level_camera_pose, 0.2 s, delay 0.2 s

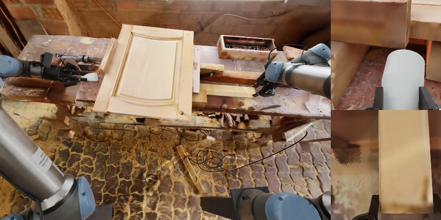R 505 721 496, -38 92 3, 6 0 100, 43. L -376 687 536, 92 36 14, 15 0 -99, 32. Camera 761, 4 89 46, 100 -4 0
R626680374462592503506500600043 L406672384592536514515500401032

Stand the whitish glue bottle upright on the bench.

R626680374462592502506500600002 L404670384592536514515500401000
